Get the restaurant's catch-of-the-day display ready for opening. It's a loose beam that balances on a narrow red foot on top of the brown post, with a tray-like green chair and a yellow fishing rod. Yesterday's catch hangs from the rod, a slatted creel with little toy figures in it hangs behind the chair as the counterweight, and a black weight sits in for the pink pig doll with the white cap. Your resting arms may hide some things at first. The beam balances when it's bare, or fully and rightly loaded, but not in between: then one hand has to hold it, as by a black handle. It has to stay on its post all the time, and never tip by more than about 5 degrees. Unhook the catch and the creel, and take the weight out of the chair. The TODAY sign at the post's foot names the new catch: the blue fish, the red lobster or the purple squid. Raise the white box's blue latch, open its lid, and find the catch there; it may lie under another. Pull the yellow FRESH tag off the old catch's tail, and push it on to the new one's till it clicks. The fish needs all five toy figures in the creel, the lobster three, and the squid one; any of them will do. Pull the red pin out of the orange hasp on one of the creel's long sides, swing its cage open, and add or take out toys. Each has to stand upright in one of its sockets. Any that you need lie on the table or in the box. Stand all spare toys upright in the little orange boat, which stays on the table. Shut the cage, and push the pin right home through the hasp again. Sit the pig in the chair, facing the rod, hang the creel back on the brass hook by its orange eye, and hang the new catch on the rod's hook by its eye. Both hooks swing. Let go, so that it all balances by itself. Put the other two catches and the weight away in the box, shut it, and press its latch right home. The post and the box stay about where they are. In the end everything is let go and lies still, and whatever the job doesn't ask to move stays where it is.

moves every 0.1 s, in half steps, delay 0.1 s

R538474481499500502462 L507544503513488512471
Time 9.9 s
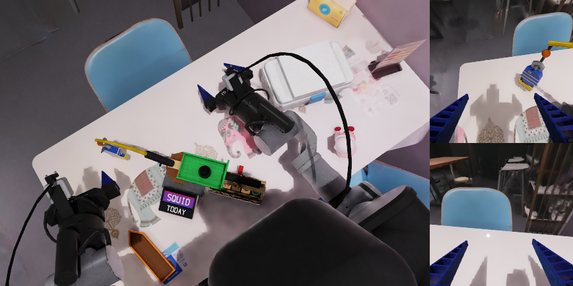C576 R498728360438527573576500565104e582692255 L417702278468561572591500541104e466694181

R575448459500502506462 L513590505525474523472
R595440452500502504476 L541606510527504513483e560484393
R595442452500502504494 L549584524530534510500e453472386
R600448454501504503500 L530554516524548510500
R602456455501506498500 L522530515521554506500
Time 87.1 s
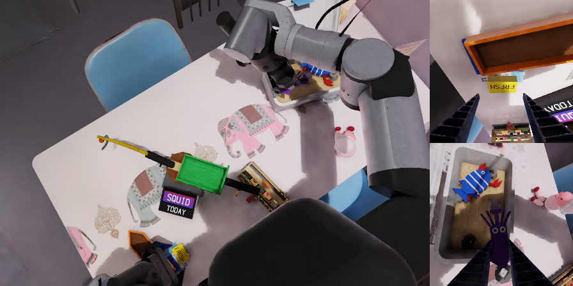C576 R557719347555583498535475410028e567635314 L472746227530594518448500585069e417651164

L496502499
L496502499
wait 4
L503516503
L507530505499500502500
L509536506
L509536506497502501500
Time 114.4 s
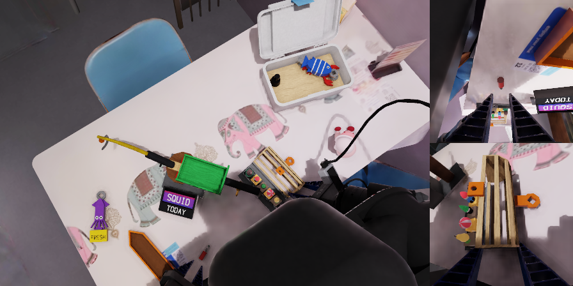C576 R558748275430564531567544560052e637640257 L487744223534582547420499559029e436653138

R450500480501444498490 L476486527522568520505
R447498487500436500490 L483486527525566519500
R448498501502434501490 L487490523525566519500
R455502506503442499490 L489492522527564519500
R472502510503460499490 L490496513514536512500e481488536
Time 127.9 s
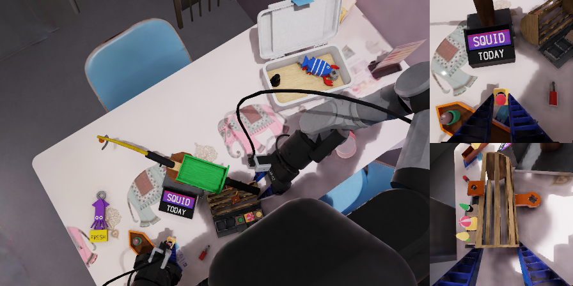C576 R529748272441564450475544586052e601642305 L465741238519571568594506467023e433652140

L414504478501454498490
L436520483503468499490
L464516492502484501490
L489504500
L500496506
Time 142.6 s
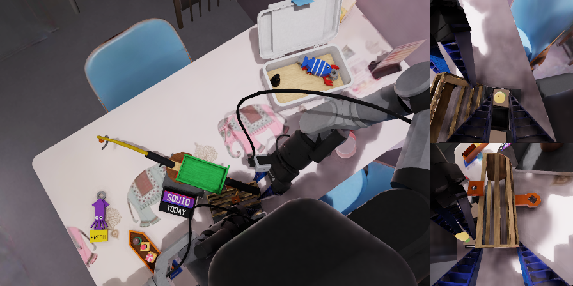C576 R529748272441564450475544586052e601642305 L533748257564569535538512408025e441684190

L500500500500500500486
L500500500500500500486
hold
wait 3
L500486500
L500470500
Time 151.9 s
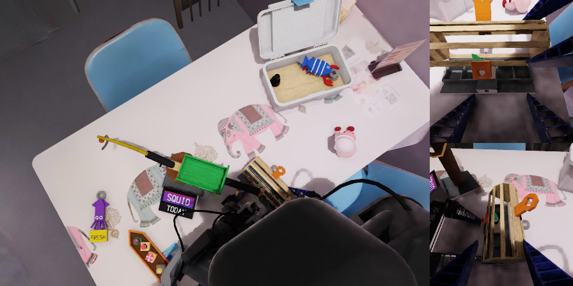C576 R545737269444556561574501568068e614644194 L533753267564550558567500426081e455691175

R491504486
R497504490
R500502496
hold
hold
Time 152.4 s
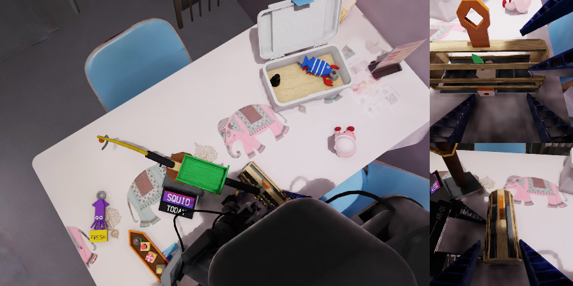C576 R543737267444555562574500567063e610644192 L533753267564550558567500426081e455690175

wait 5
R504512501503500503522 L490488492501500498505
R507522503505500504522 L483474484503500499505
R507534505503500503510 L484462485513500488500
R503536503503502503500 L491454490521500474500
R501536503503502503495 L487464488525500475500
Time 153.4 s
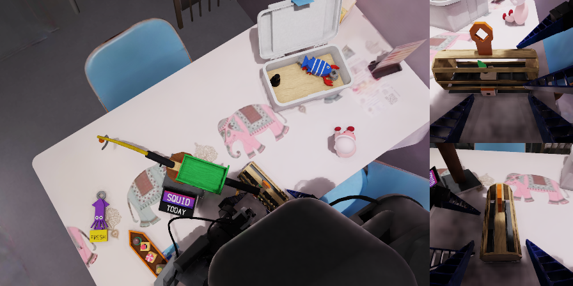C576 R544742267443552563574500567083e610648193 L531746265567541562568499427085e448687174

R499534502503500503495 L490466487527502476500
R503526499500500500469 L499474493515504484500
R501512496498500499472 L505488498506504496500
R497498501502500501484
R499498502502498501487
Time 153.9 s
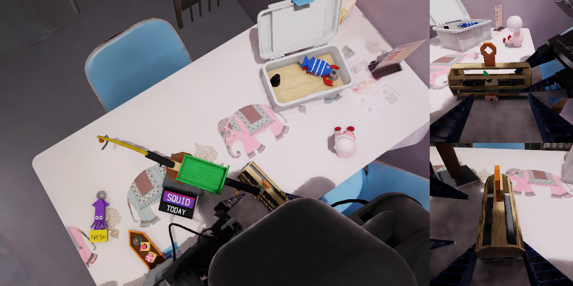C576 R544748267443550565575500567064e608653194 L529741263572523566567500426085e435681188

R499498502500500500487
R499498504500500500487
hold
hold
hold
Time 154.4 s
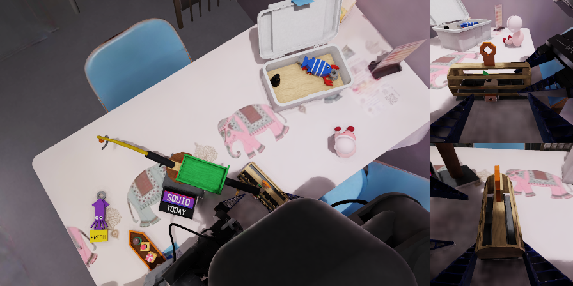C576 R544748267442550564574500567064e610653195 L529741263572523566567500426085e436681188

hold
R503490503480500524490
R504484506460500546490
R507482509456496551490
R508482507453496552490
R512490507457496548490
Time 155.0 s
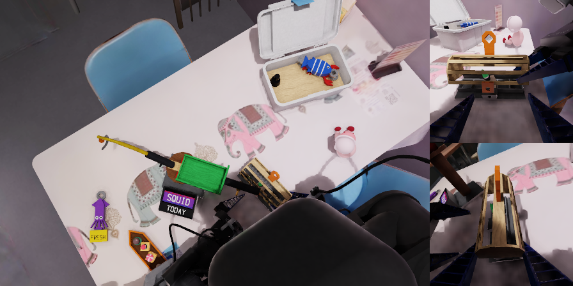C576 R545744268427545551568543559064e625652213 L529741263572523566567500426085e436681188

R514494508461496545490
R512498507467498534490
R512502507474498526490
R507502503485498516490
R506506500496498505490
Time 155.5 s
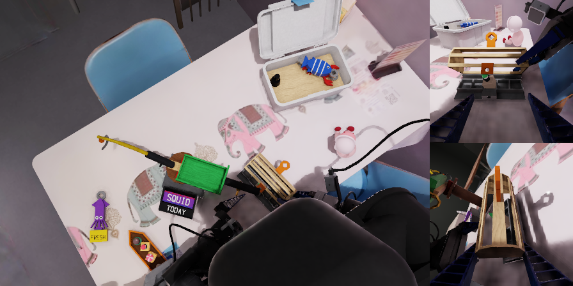C576 R547741270413531539546578541064e633655237 L529741263572523566567500426085e436681188

hold
hold
hold
hold
L515502517
L530506533
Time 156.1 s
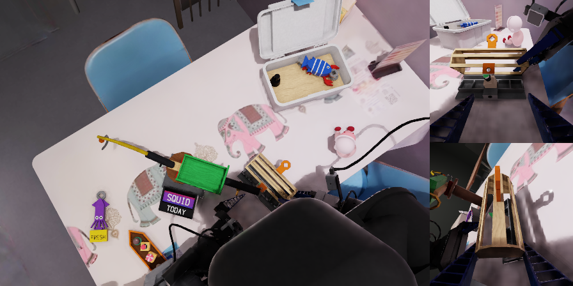C576 R548742270412530538545580541064e632656239 L530741264572523566567500426085e436681188

L532510539500502500500
L529514535
L530514533
L530512533
L517508517
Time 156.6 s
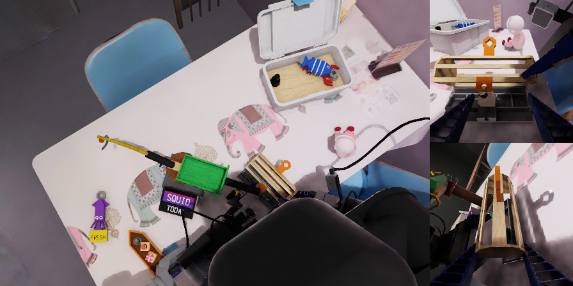C576 R548742270412530538545580541064e632656239 L539743272573522565567499425085e443686194

L506504500
L503506493
L506504491
L507502492
L507500492
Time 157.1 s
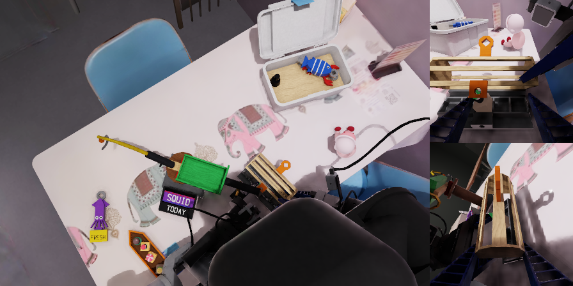C576 R548742270412530538545580541064e632656239 L541744272573522565567499426085e446687195

L507498492
L509500493
L494498493
L476494495
L461490489
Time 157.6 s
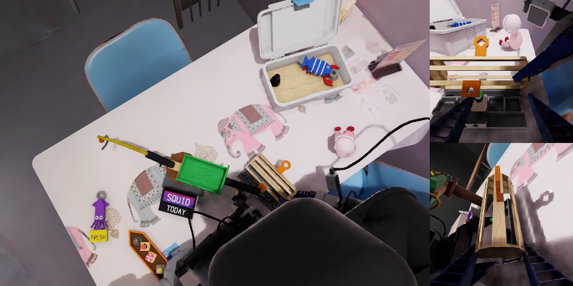C576 R548742270412530538545580541064e632656239 L541744270573523565567499426085e446687192

L455486482
L451486476
L452486474
L474490485
L493496495
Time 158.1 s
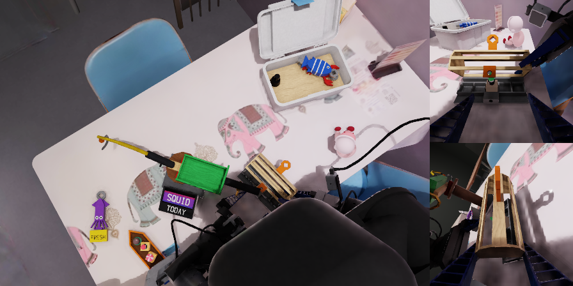C576 R548742270412530538545580541064e632655239 L530741265572523565567499426085e437682189

hold
hold
hold
R493502495516500481490 L471472471483494495460
R487506488533500461490 L441446438464486488460
R488508487538502453490 L430440433453474477463
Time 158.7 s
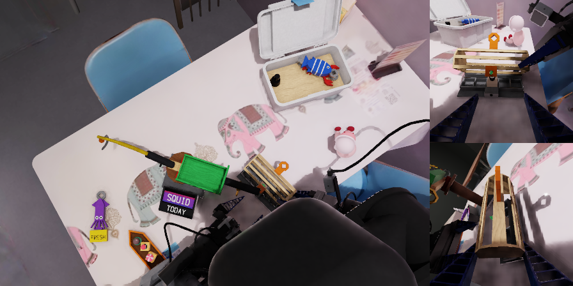C576 R547742270415535540552571548064e631654234 L525738261571527565569491428063e434678182

R489508489540502454490 L431448447449466471482
R493510491541502452490 L426464460448462468493
R494512493543504452490 L421476466451458467500
R497510497535504462490 L420490474455458467500e511454429
R501510498525504471490 L423498478458458466500e502456451
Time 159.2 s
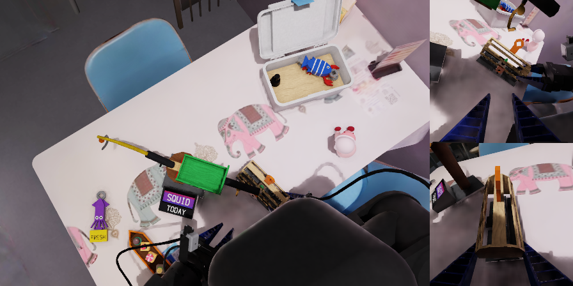C576 R544746267434549557572520566064e620652205 L506728248559541570577444468036e435667150

R503508499518502477490 L428502482458458466500
R503508497513502484490 L434504482456460465500
R505506498506500491490 L437506486458460466500
R504502500 L441508487458460464500
R504500500 L449510486457462463500
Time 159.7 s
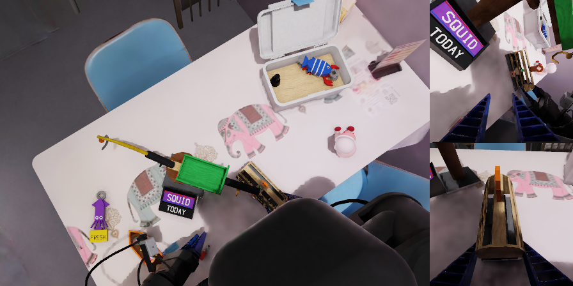C576 R543747267442550564574500567064e608653194 L489729244547552572554419524035e437659141

L454510486457462463500
L463508485458462464500
L470510484456462465500
L479510483456462465500
L485508483458460466500
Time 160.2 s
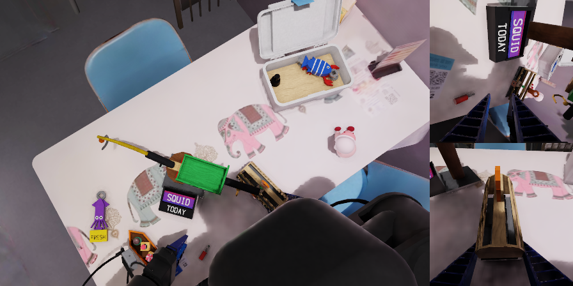C576 R544747267442550564574500567064e609653194 L479732240542565563508428569035e439657138

L496512477457458468500
L503514475459458468500
L514516471461456469500e548522483
L517520468460452471500e560524479
L527526464462448472500
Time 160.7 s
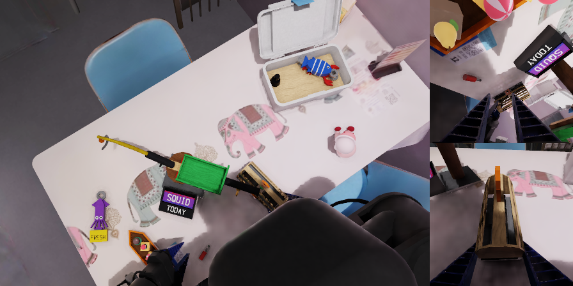C576 R544747267442550564574500567064e609653194 L479736234540575552458464583035e447661135

L532530463465446475500
L539536457469444475500
L543538457471442475500
L529526471482464486500e584500484
Re508502507 L512508487495490496500e535500494
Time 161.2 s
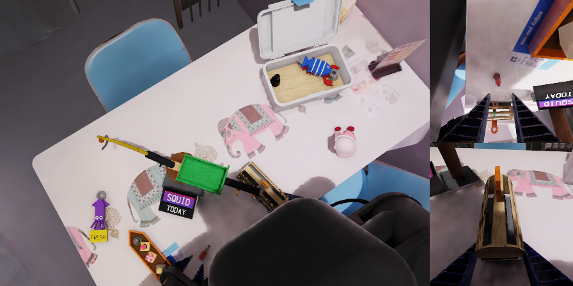C576 R544747267442550564574500567064e609653194 L487744225532582548418499558035e468664129

Re508502507
R496500500
hold
hold
hold
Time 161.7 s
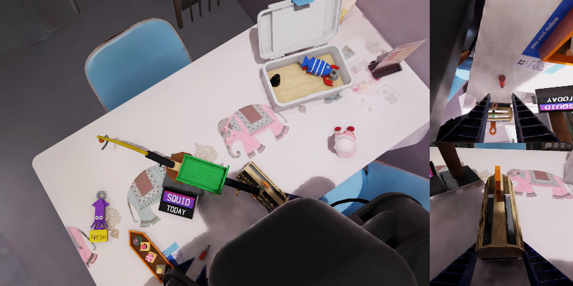C576 R544747267442550564574500567064e610653195 L488745224532582548417500556035e472664128

hold
hold
hold
L501516507
L504532512
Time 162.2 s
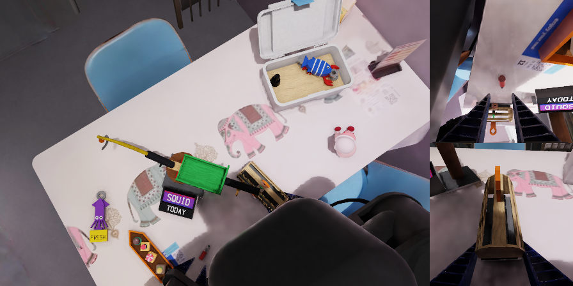C576 R544747267442550564574500567064e610653195 L488746224532582548417500556035e473664128

L507530516499502502500
L507524514
L509520514
L508520512
L505510509501500498464
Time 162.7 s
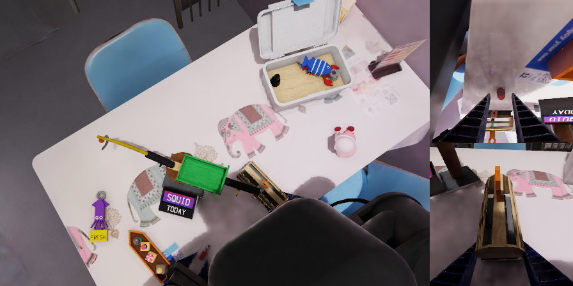C576 R544747267442550564574500567064e610653195 L489752227532582547417500556035e474669132

L502504505500500500464
L499500502502502501479
L499500502500502500488
L498500499500500500488
L499500502500500500488
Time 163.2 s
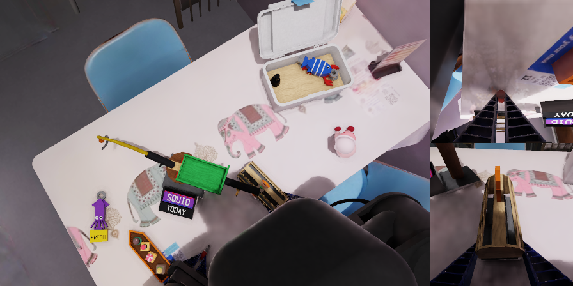C576 R544747267442550564574500567064e610653195 L490753228532582547417500556012e474670133

hold
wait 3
L500486500
L500470500
L537474543494514493490
L574490584489530485490
